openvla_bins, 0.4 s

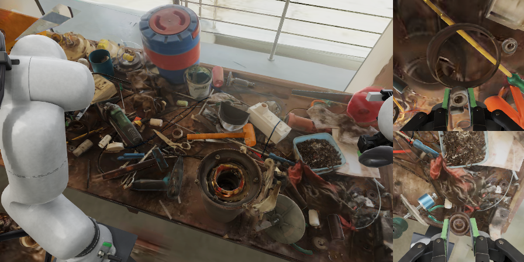R 482 63 725, -3 51 86, 100 -4 6, 34. L -568 -47 1137, -18 52 83, -28 78 -55, 29. Camera 975, 0 -58 -81

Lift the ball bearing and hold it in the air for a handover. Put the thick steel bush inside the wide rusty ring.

127 121 128 127 131 131 0 128 128 128 128 128 128 0
